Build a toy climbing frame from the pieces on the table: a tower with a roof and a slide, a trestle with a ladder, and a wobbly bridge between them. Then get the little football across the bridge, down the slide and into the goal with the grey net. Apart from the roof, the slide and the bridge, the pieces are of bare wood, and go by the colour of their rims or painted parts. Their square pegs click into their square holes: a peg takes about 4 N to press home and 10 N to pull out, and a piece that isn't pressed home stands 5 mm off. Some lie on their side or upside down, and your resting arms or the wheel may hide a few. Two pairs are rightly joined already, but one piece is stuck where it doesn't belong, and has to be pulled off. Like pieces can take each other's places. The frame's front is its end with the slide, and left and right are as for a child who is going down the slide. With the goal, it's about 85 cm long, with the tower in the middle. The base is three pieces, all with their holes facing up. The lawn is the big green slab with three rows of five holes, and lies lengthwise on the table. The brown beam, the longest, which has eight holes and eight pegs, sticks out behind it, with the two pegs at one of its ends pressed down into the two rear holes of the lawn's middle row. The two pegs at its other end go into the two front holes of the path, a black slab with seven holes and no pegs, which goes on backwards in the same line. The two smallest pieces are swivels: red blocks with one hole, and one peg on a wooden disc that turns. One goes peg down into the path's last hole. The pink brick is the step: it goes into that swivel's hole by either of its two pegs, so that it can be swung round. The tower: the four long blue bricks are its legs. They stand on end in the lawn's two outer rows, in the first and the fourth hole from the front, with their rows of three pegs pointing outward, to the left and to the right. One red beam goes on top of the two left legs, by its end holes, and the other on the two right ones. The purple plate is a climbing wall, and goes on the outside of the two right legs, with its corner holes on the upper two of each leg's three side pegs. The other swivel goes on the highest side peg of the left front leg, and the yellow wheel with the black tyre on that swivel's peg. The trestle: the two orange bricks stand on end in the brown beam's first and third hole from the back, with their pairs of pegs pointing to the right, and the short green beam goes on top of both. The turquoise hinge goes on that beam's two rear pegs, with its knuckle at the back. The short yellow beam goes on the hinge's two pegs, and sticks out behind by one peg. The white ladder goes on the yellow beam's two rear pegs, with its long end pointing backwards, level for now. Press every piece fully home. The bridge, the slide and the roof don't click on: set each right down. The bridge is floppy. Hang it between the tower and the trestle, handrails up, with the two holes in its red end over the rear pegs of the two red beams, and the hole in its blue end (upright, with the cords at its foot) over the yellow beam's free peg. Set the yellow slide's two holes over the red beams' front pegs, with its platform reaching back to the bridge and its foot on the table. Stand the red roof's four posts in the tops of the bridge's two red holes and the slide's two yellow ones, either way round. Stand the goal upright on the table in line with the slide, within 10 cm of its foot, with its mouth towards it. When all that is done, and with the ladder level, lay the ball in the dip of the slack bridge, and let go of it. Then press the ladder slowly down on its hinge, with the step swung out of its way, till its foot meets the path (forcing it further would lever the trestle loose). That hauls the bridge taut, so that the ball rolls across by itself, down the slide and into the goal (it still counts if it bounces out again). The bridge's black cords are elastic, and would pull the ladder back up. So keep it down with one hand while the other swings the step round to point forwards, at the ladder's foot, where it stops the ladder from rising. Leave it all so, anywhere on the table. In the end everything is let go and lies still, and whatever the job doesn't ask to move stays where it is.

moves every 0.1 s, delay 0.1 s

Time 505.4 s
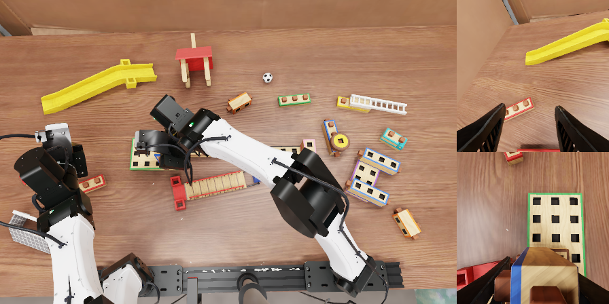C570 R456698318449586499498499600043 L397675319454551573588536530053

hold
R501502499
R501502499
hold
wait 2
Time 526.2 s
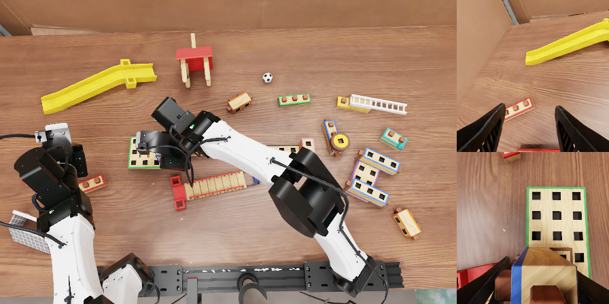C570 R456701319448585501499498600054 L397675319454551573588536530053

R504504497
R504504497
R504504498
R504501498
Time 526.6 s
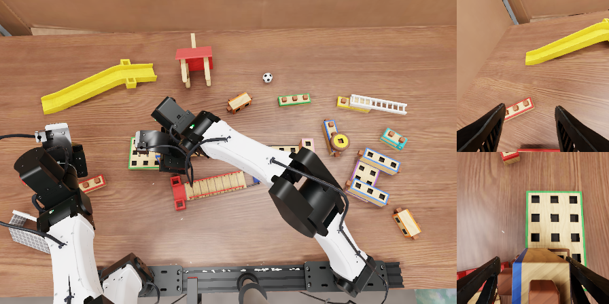C570 R456701319447585501499498600065 L397675319454551573588536530053

R503499499500501499500
R504492500
R505485500
R508476499
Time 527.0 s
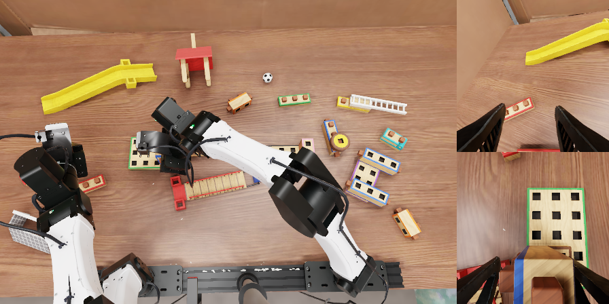C570 R457701318449586500499499600065 L397675319454551573588536530053

R507466501
R505460503503500504500
R503459506503500505500
R499465506504499505500
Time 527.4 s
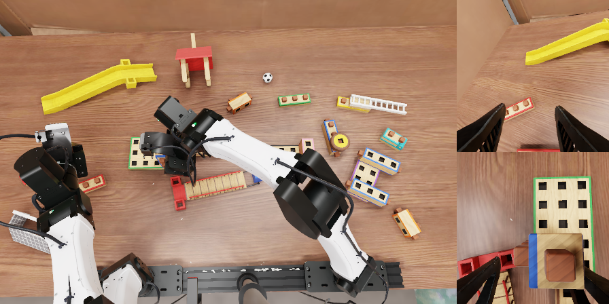C570 R461699317453588498500503600065 L397675319454551573588536530053

R496470505504499506500
R494474504504498506500
R495474503504498505500
R495475503504498505500
R494475503504498506500
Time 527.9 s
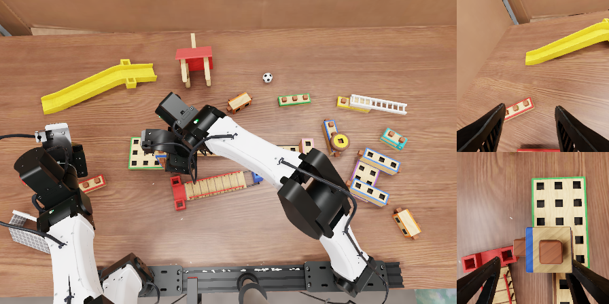C570 R462697317453588498500502600065 L397675319454551573588536530053

R494477503503499505500
R496484502502499504500
R498494501
hold
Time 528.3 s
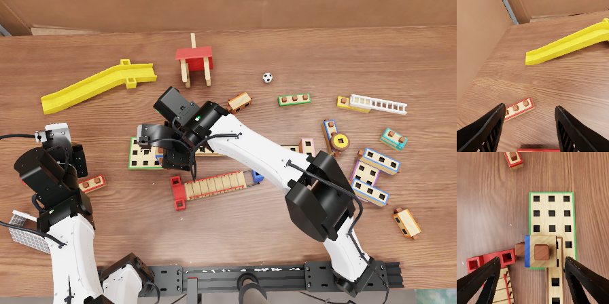C570 R460690318448586501499499600065 L397675319454551573588536530053

R500503499
R500504499
R500504499
R500504500
R500504500
R500504500
R500504500
R500503500
R500503500
R500503500
R500503500
R500503500
R500503500
R500503500
R501503500
R511501501500502497500
R521498502500504495500
R546494503502509489500
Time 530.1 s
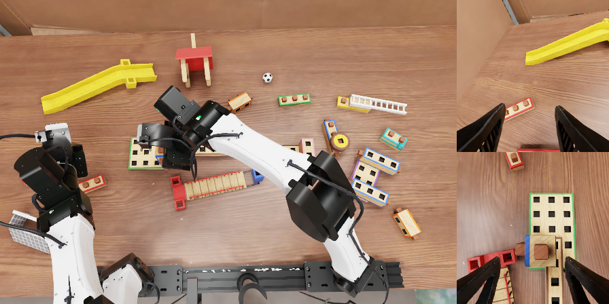C570 R461690318449586500499499600065 L397675319454551573588536530053

R568488504504513485500
R583480506506515482500
R589477507508515481500
R593484504507515479500
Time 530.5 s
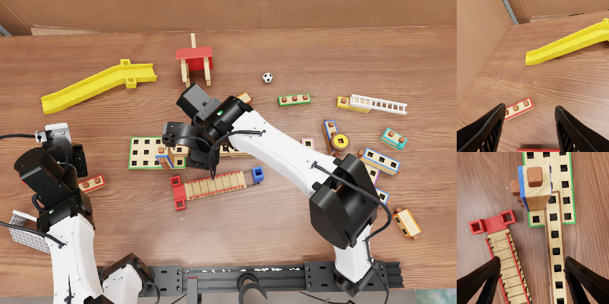C570 R485687319466594505512499599065 L397675319454551573588536530053

R595491500505514477500
R595494497503512477500
R595495495502511477500
R595496491501509476500
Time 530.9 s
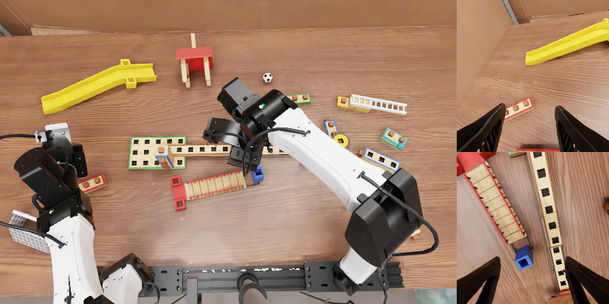C570 R511685318486599507525496597065 L397675319454551573588536530053

R594496487500508476500
R594498483498507476500
R595499481496506476500
R594500477494505476500
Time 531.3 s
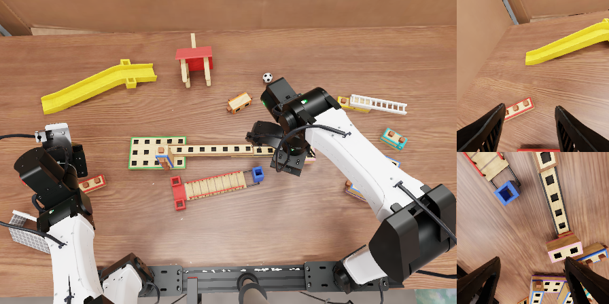C570 R543684313511599501537495593065 L397675319454551573588536530053

R593501475492504476500
R591503472490503477500
R590504470488503478500
R579507470488502480500
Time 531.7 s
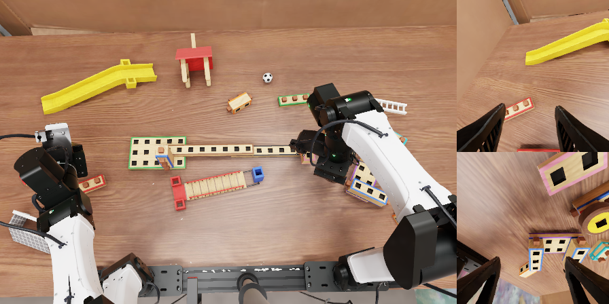C570 R568686307528595490546496589065 L397675319454551573588536530053

R568509472489500483500
R549513478492498487500
R535515484494497490500
R522513487496496492500
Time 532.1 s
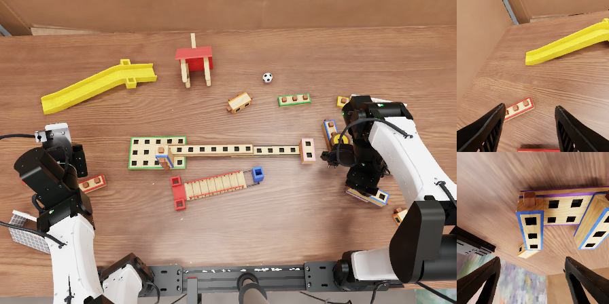C570 R587690299539590478551500586065 L397675319454551573588536530053

R515511489497496494500
R511506491497496495500
R508502492497497496500
R507500493497498496500
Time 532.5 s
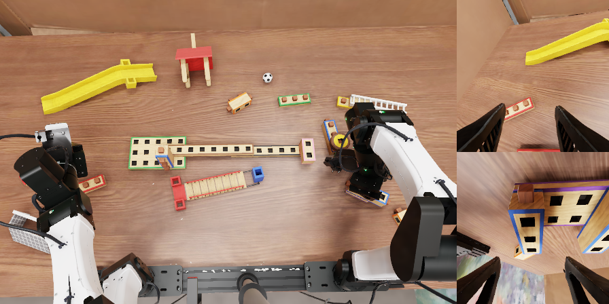C570 R590694298541588478549499587065 L397675319454551573588536530053

R507500493498498496500
R507500493498498496500
R506500493498498496500
R505499495498498497500
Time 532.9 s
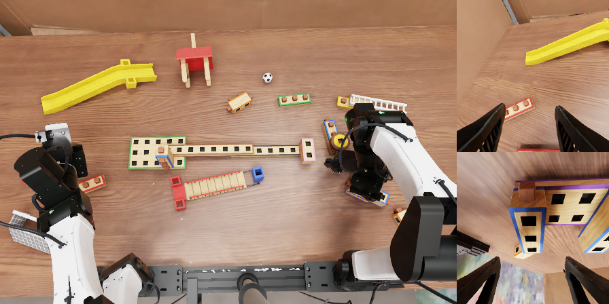C570 R591694297543587476548500588065 L397675319454551573588536530053

R504498497
R502498499
hold
hold
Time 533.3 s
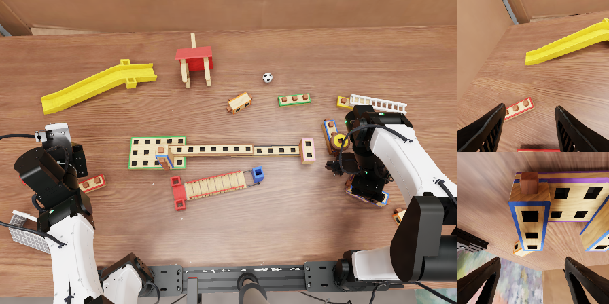C570 R592694297545586476547500588065 L397675319454551573588536530053

hold
hold
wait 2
R500504499
R500507499501499501500
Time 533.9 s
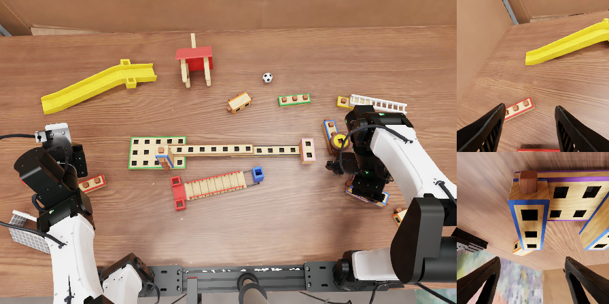C570 R592694297545586477547500588065 L397675319454551573588536530053

R502515497
R503520496500498501500
R504521494
R505519494
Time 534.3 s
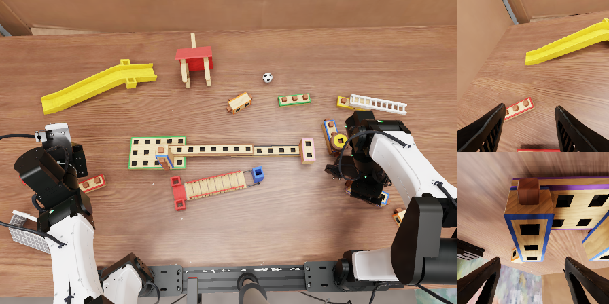C570 R593699296544587479546498589065 L397675319454551573588536530053

R504514496
R503510497
R502506498
R502505498
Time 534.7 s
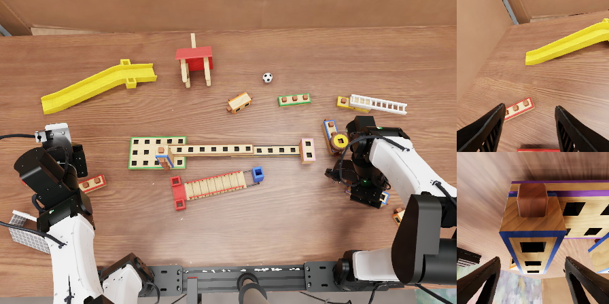C570 R594702295544587480545497589065 L397675319454551573588536530053

R501505498
R501505498
R501504498
R501504498
R500504498498500500460
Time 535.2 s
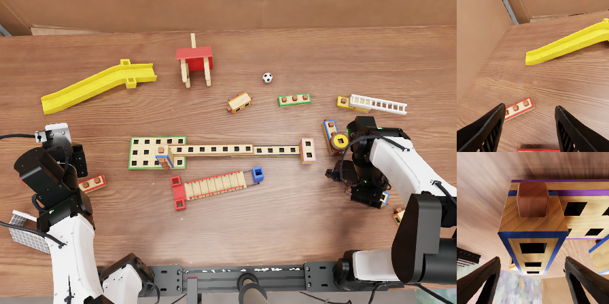C570 R594703295544587479545498589065 L397675319454551573588536530053

R500503499499500500460
R500501499499500500460
R499501499499500500469
R499501499500501500470
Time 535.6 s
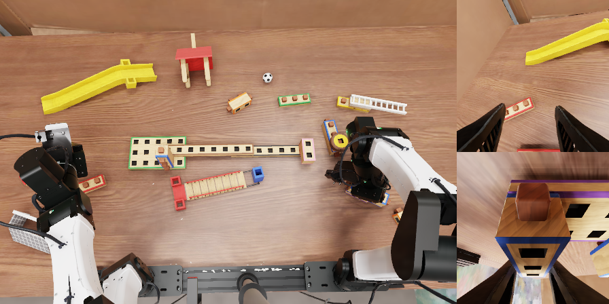C570 R594703295545587479545499589031 L397675319454551573588536530053

R500501500500501500470
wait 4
R499499501502500500490 L508495504501502497500
R500496502503500500490 L517490509502504494500
R498487502504500500490 L532476519503507485505
R496479503505500500490 L546460531507510478505
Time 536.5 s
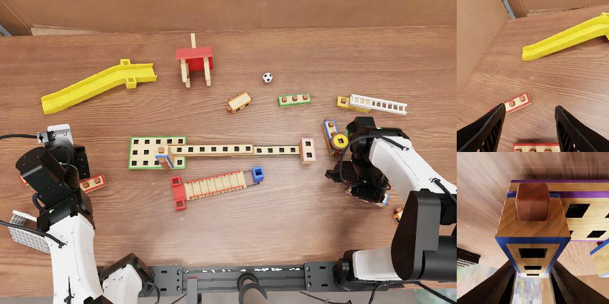C570 R594703295545587479545499589031 L401677319460558571591530527056

R491463501506499500490 L559451539510510470507
R487450503508499500490 L568454540508509463505
R478441507517496499490 L575461537503508458506
R472439507525495498490 L577463535500507456500
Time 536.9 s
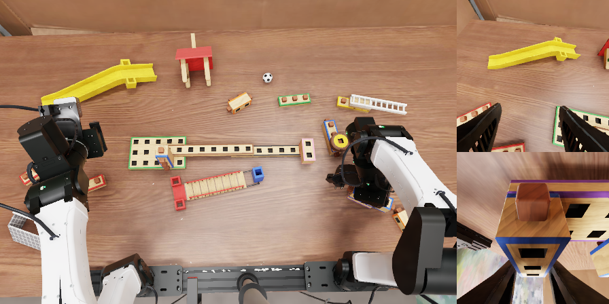C570 R592695291545586476543502590031 L418665329483563576598504519063

R464444510533495499490 L580464532496505455506
R459449517538496500490 L582465530493504455500
R453458529543498503490 L584467526488503456505
R450464537546499506490 L585469522484503457500
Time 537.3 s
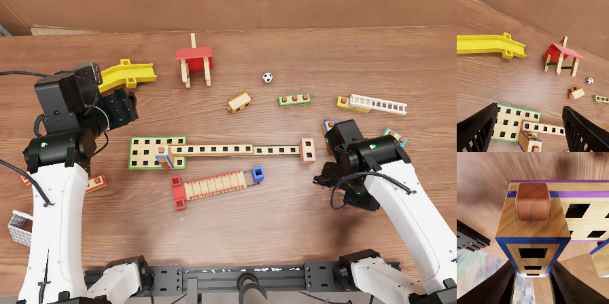C570 R577680293547588510530474592031 L445654341520569569590459515071

R445471547548501511490 L586471519479503459505
R442475552548501515490 L587473516476503460500
R442481551543501517490 L587476512474504464500
R445487547537500517490 L585478508473505468500
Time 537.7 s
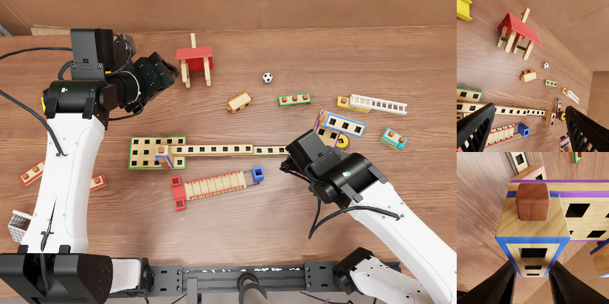C570 R558676309533580550531441575031 L468647347545571554572435524075

R445492545531500516490 L575484505477506474500
R445497543527499515490 L566490503481507479500
R444499541523497515490 L550499501486506486500
R443499539521496514490 L540504502491505491500
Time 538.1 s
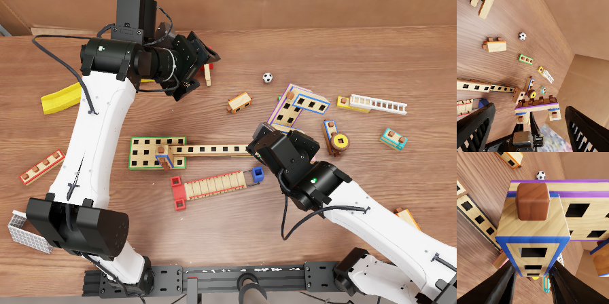C570 R536677326514563576543427552031 L490645350564568534557427537075

R442500537517495512490 L528505501495503494500
R441501535515494510490 L520503501498502496500
R448498531512495507490 L514500500500502497500
R452489529511495507490 L510502498499502498500
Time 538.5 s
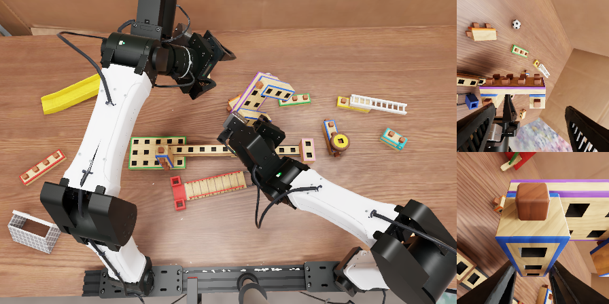C570 R517684339501550586551425543031 L496646352568567530554426540075

R462477523510497507490 L509503497499502498500
R470472518509498507490 L509503497499502498500
R479471511508499506490 L508503496498503499500
R484471509507499506490 L508504495498503499500
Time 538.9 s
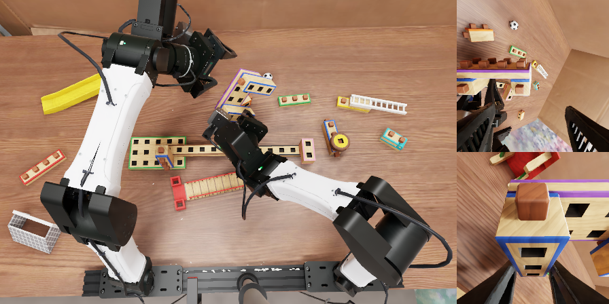C570 R508687344497547588550424542031 L497646352569566531554425540075

R487472507506499505490 L507504496498503499500
R487471507507500506490 L505504498
R487471507507500506490 L502504499
R487472507506500506490 L501503500
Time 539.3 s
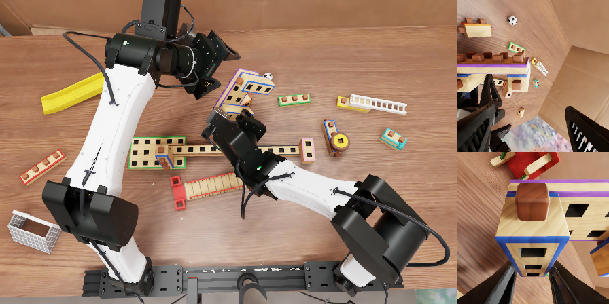C570 R507687345497547588550424542031 L499646351570565529554425539075

R490476505505500505490
R495484503504500503490
R499490501
R500492500
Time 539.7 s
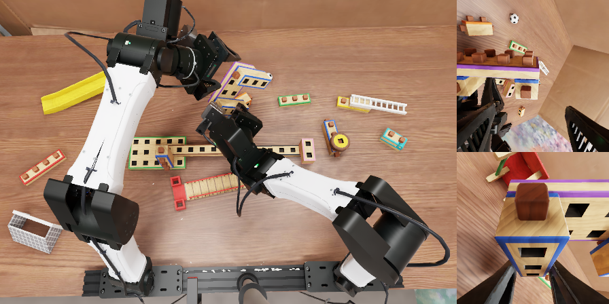C570 R504682346495543590553425539031 L499647351570566528554426540075

R500494500
R500494500 L500498500
R500494500 L500498501
R500495500 L500498500
R500495500 L500498500
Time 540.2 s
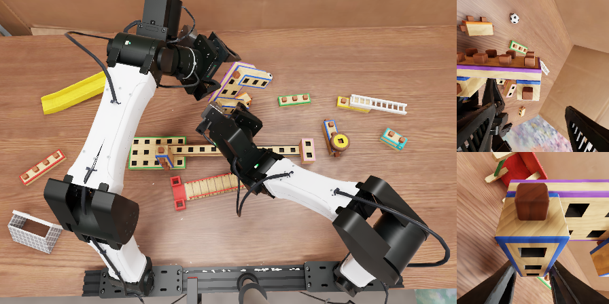C570 R504681346495542591553425538031 L499647351570566528554426540075

R500497500 L500498500
L500498500
L500498500
L500498500
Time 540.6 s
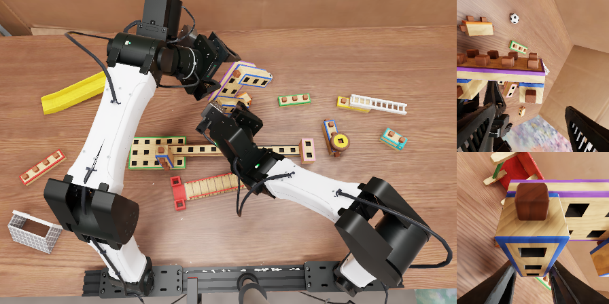C570 R504681346495541591554425538031 L499647351570566528554426540075

L500498500
L500498500
L500498500
L500498501
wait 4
L501501500
L503502500
L507506501501499500500
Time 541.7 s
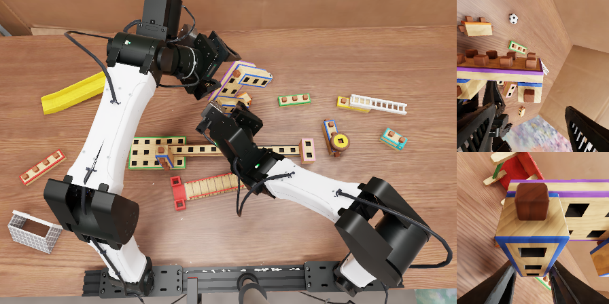C570 R504681346495541591554425538031 L499647351570566528554426539075

L510510503
L511518502
L510522502497498501500
L509522503496497501500
